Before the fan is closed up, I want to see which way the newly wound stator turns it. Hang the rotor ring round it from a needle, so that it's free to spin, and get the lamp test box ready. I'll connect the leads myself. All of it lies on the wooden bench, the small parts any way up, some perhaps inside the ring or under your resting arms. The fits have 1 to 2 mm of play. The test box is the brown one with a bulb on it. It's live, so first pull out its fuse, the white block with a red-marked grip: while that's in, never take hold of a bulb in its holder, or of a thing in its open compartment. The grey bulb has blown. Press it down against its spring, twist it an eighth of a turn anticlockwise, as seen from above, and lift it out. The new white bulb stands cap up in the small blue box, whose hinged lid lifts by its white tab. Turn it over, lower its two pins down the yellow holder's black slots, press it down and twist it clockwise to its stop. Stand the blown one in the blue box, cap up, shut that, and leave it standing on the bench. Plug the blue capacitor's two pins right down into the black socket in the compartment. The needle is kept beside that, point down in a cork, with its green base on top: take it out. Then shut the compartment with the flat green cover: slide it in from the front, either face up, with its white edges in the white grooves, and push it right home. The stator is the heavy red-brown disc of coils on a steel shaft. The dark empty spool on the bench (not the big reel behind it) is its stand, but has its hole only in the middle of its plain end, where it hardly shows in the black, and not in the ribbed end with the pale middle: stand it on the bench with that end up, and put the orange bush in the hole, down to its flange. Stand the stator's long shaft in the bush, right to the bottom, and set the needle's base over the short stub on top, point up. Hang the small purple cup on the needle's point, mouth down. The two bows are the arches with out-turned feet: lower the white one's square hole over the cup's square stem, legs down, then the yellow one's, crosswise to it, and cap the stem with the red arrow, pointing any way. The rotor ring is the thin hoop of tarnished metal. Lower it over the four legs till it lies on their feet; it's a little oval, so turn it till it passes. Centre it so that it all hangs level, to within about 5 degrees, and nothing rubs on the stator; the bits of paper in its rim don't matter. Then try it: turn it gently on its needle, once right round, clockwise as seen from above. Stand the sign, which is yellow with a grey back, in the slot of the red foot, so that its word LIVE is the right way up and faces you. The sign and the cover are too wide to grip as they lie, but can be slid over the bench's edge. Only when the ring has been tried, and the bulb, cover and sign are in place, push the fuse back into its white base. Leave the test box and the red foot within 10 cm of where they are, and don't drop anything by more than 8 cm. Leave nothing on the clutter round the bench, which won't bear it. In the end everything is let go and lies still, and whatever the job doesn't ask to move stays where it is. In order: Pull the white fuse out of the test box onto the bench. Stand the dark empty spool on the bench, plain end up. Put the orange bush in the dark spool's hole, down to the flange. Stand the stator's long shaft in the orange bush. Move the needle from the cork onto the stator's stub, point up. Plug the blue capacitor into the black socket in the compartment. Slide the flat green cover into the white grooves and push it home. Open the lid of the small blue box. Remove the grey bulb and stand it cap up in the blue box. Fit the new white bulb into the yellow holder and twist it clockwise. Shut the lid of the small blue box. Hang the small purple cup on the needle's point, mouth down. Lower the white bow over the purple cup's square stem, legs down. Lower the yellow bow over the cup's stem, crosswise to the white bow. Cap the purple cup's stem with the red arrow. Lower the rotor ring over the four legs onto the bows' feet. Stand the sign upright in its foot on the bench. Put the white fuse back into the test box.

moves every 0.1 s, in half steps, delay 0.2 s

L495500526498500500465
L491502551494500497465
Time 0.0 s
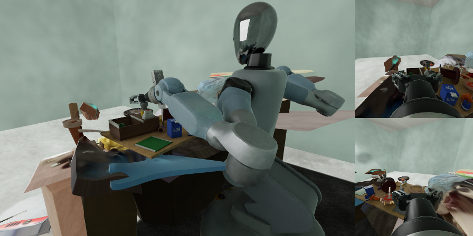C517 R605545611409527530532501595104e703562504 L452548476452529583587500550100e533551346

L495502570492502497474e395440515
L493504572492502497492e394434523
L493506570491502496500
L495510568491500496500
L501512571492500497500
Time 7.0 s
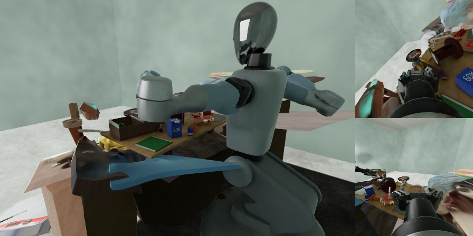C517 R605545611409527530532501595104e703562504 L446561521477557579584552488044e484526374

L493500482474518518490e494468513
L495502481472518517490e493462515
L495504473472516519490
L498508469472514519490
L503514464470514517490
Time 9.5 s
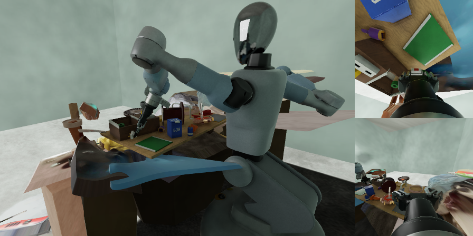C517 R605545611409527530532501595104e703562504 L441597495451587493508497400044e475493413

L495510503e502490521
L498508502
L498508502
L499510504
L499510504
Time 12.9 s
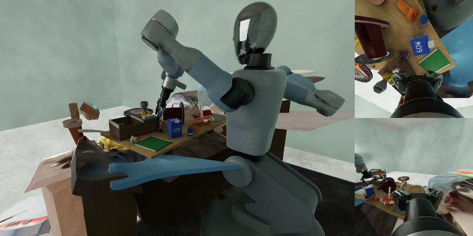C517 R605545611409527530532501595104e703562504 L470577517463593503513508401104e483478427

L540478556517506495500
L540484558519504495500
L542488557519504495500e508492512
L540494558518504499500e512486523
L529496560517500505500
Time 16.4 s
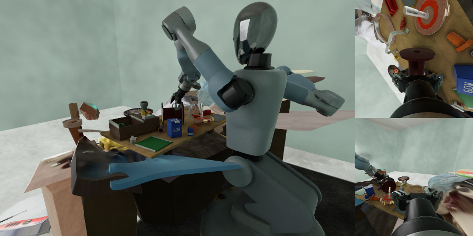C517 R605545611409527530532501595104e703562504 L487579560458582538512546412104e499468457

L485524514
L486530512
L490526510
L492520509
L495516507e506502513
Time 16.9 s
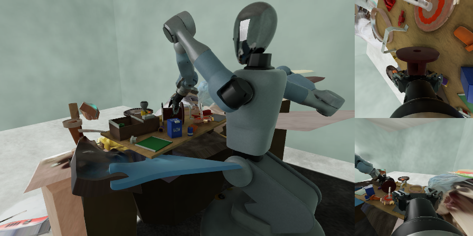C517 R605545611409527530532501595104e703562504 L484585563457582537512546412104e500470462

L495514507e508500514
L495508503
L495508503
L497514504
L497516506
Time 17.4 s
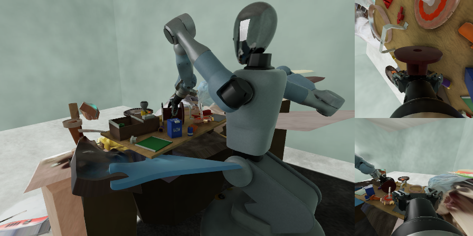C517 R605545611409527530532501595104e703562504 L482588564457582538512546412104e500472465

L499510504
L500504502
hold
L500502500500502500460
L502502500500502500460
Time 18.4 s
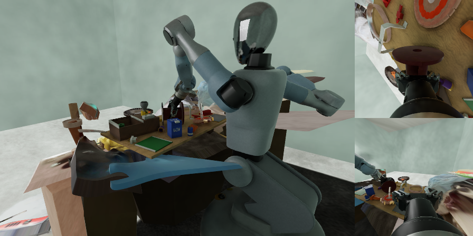C517 R605545611409527530532501595104e703562504 L482589565457582538511546412090e500472466

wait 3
L500486500
L500470500
L500448502503498496490
L499432506507496493490
L497450508517492485490
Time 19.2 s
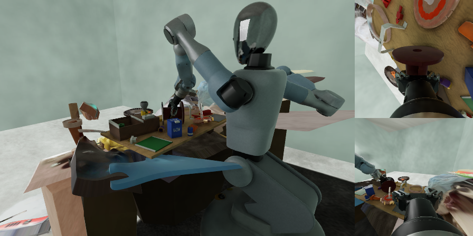C517 R605545611409527530532501595104e703562504 L482584564459583537513545412090e498472462

L496476509522486478490
L498496502523484474490
L502498502523486474490
L500494502523484474490e475510461
L501494504523484474490e485504469
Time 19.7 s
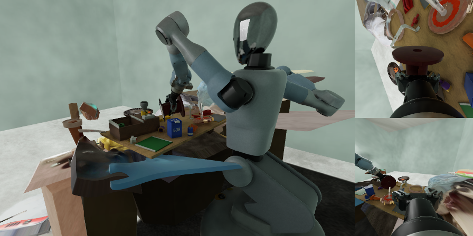C517 R605545611409527530532501595104e703562504 L480580564469583547532555423090e491473452

L493490503522482480490
L491490504522480478490
L501494506522480478490e484512477
L502492511524480478490e493506484
L502492509522480482490
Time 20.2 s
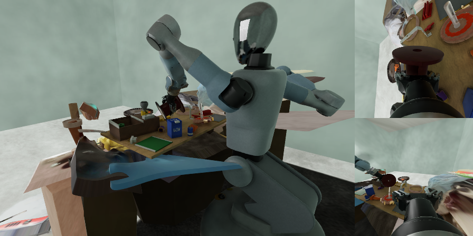C517 R605545611409527530532501595104e703562504 L479580564479577560559559446090e483479443

L502494509522478480490
L514496511522478480490
L518496512524478480490e486520501
L526498515524478480490e488520508
L523504510520478479490
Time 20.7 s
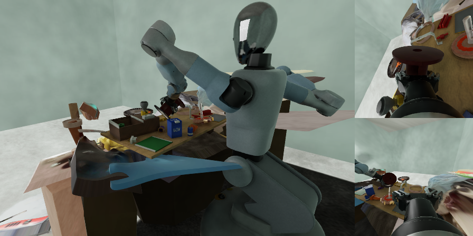C517 R605545611409527530532501595104e703562504 L480580565478568570577556470090e479485441

L530506512520480477490
L530502514522478480490
L532504512522478480490
L535508511522478480490
L531508508522478480490
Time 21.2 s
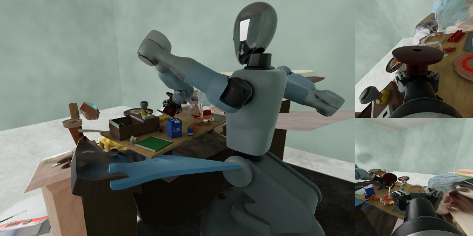C517 R605545611409527530532501595104e703562504 L486584566472558577591542501090e474495445

L533510506522480480490
L528508503522478480490
L524508500522476480490
L520506500524476482490
L516506499524478482490
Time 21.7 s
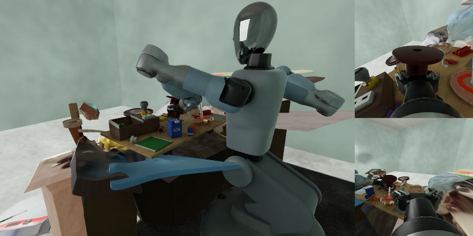C517 R605545611409527530532501595104e703562504 L491588565464547580593523529090e471507452

L515506497524478482490
L511504496523476484490
L511514498516484489490
L508520501509492494490
L500518502507494497490
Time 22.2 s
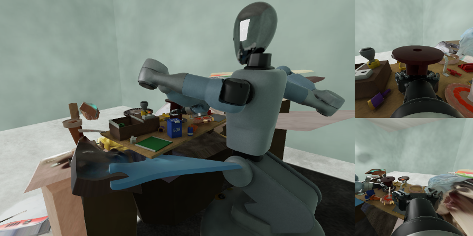C517 R605545611409527530532501595104e703562504 L494592563454539580588504548090e471519460

L502516502507496497490
L502512502505496497490
L499504504
L501500506
L499504506e497520495
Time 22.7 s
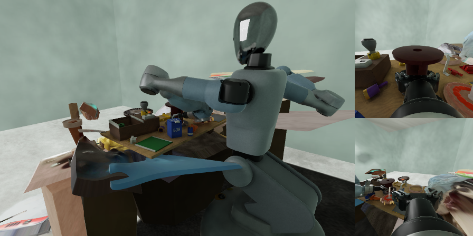C517 R605545611409527530532501595104e703562504 L494597563452538579586501551090e471524462

L501508504e495526495
L497506504
L497500504
hold
L500498502502500500515
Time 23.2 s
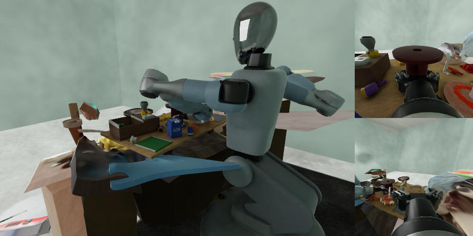C517 R605545611409527530532501595104e703562504 L494598563452537580586501551090e471527462

L500498502502500500515
L500498502500500500514
L498500500500500500505
hold
hold
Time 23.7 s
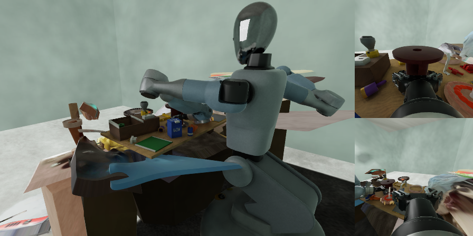C517 R605545611409527530532501595104e703562504 L494598563452537580586501551104e471527462

hold
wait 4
L511492486
L520486471
L533480455
L538478446
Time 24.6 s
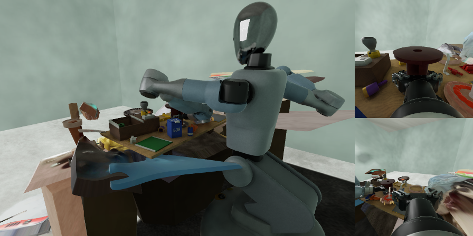C517 R605545611409527530532501595104e703562504 L496597561452536580586501552104e471527462

L531486465e496506491
L531488465498504500500e494506487
L535482452496504499500
L533488465496504499500
L523492488489516504469
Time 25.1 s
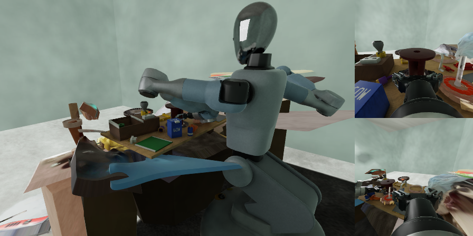C517 R605545611409527530532501595104e703562504 L503593549453538580586500551104e470523459

L518506493479528504469e479478435
L517506487478528498477e469484407
L523504488479526492494
L527492489479530492500
L523486486479528492500
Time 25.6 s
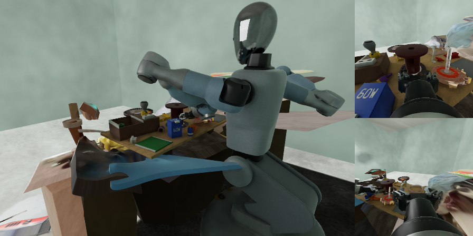C517 R605545611409527530532501595104e703562504 L509594546471552580595506530073e471508450

L521480484481528492500
L523478484481530490500
L518474479481528490500
L515470476483528495500
L514470470484530497500
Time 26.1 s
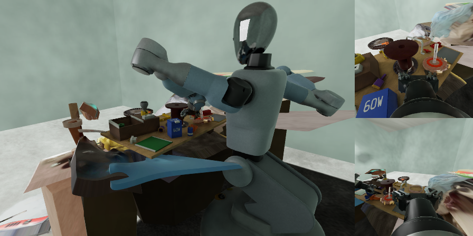C517 R605545611409527530532501595104e703562504 L516590541501570571600500499073e472497427

L512470468484530499500
L507472465483530503500
L505476460482530507500
L497484461482528509500
L493490462480526510500e533444498
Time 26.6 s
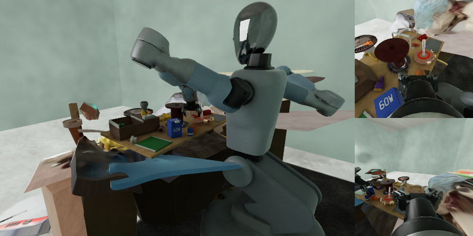C517 R605545611409527530532501595104e703562504 L519585531519582554595498470073e476490416

L491494480489514506500e535438509
L485502483488508508500
L486512475484510507500
L489508482485510505500
L490508486487508504500e536448527
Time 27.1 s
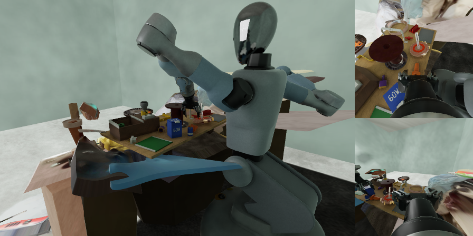C517 R605545611409527530532501595104e703562504 L518585525520589541591499458073e482481416

L493504493493506503500e544440524
L485504491495504505500
L490506490493504505500
L492508490491504504500e535460529
L494508491491504504500e544450535
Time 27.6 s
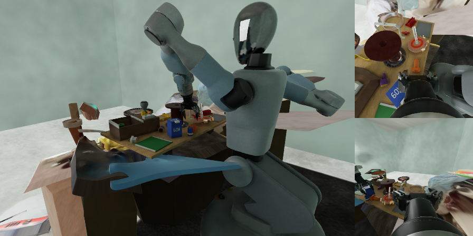C517 R605545611409527530532501595104e703562504 L516586523520592533588497453073e488473420

L489506492493502505500
L494502497
Le513488508
Le513488506
hold
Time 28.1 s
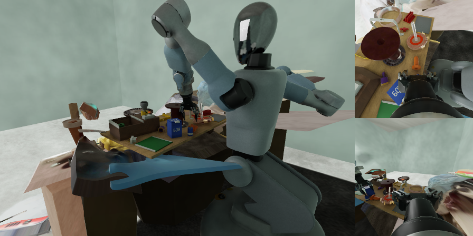C517 R605545611409527530532501595104e703562504 L515587521519594529587497451073e493468425

hold
hold
L504514503
L507526505
L511540506e519484552
L511542506e526478558
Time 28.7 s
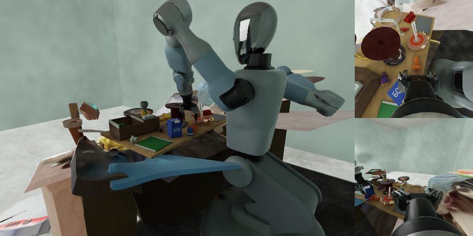C517 R605545611409527530532501595104e703562504 L516590523519594529587497451073e495466429

L504536503
L504528503
L506522503
L504518503e509496528
L503516505e511494527
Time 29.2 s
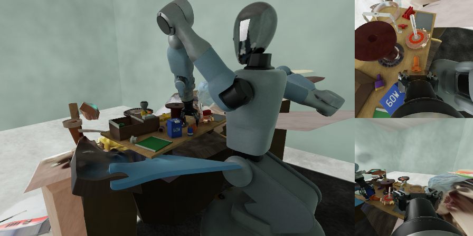C517 R605545611409527530532501595104e703562504 L517597524519594529587497451073e496465437

L500510500
L500510502
L502514502
L504516503
L502510502
